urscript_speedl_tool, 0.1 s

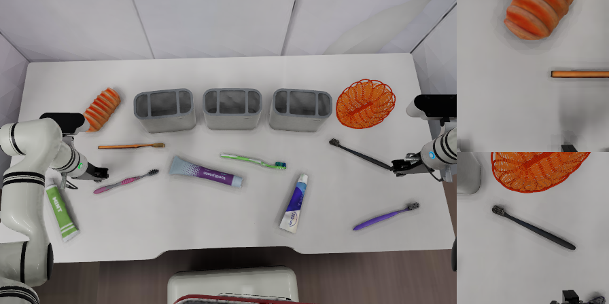R 413 749 186, 0 100 0, 100 0 0, 0. L -344 854 194, 0 100 0, 100 0 1, 0. Camera 877, 1 95 30, 100 -1 0

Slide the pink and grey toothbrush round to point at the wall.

speedl(in_tool([0.000, 0.000, 0.000, 0.00, 0.00, 0.00]), a=5) # right
rq_move(255) # right
speedl(in_tool([0.005, 0.000, 0.019, 0.00, 0.00, 0.00]), a=5) # left
rq_move(255) # left
